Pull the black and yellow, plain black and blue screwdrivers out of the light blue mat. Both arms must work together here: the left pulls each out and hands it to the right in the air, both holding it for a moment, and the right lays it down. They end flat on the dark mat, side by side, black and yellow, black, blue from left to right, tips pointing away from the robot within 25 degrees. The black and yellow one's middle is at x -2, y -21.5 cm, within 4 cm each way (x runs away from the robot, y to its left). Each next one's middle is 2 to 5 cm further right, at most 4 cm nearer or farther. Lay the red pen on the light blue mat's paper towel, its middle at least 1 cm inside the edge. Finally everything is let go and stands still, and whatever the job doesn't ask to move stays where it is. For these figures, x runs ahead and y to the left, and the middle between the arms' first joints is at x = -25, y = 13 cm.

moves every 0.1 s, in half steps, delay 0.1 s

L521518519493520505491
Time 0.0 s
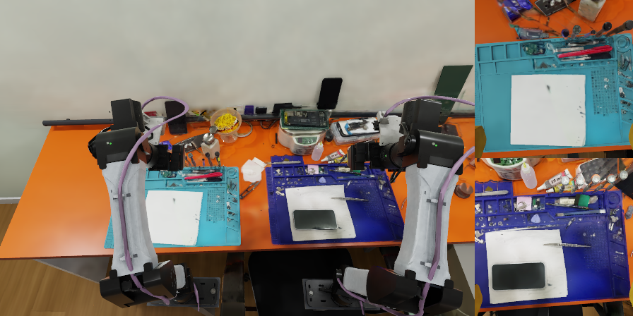C558 R581658339500587549600500501094 L444660343498589546600503498094

L540536539487538512491
L556552557482556517487
L561556562481562521491
L557552563483564523486
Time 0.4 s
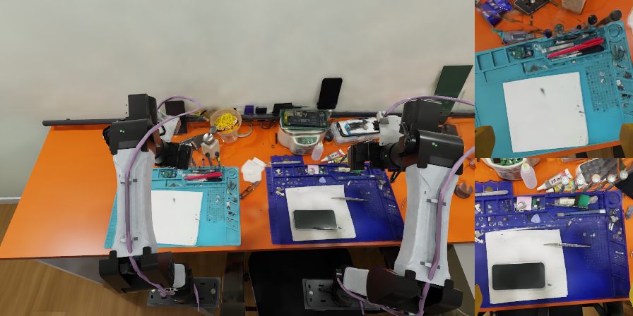C558 R581658339500587549600500501094 L452668349504593537597506476078

L557546563485566522491
L555542563485566522487
L557542561485568522491
L558548557483568521486
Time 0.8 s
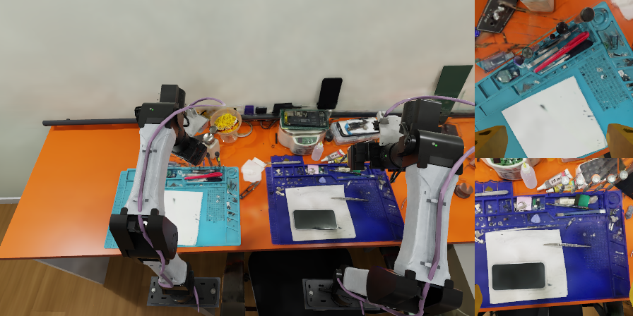C558 R581658339500587549600500501094 L461676361504596526583511445061

L557552551479568521491
L555560547479564521488
L555566545478560519493
L543570532482544515500
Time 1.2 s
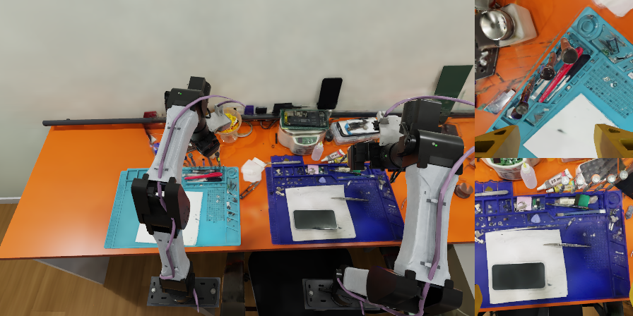C558 R581658339500587549600500501094 L470686372502598518561513421045

L534570528487528510500
L520554515493514507500
L514540512496508503500
L508528503496506503500
